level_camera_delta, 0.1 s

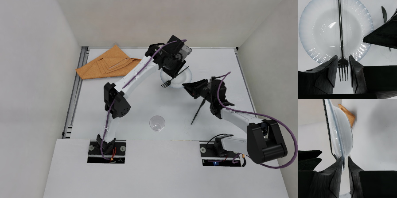R 185 779 491, -53 31 79, 16 95 -26, 10. L 115 714 521, 46 81 36, 68 -6 -73, 26. Camera 929, -2 89 46, 100 2 0

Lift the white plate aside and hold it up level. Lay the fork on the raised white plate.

R501495503501501500490 L472449487509496499501
